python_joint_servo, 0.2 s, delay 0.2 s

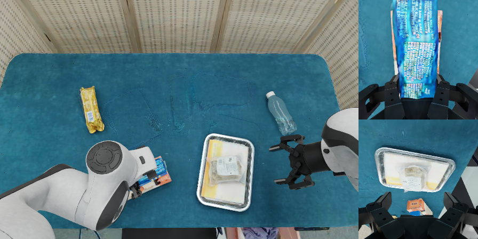R joints -3 -6 -19 -148 34 121 -4, 376 -289 175, -4 57 -82, -100 -7 0, 85. L joints -14 -7 -6 -167 -2 160 0, 323 140 89, 0 0 -100, -89 -46 0, 48. Camera 225 -7 880, 37 1 -93, 5 -100 1
right.servo_j([-0.048, -0.110, -0.334, -2.584, 0.596, 2.105, -0.065])
right.gripper.move(0.085)
left.servo_j([-0.242, -0.124, -0.102, -2.912, -0.042, 2.788, 0.002])
left.gripper.move(0.048)

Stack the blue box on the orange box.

left.servo_j([-0.239, -0.141, -0.102, -2.920, -0.042, 2.781, 0.004])
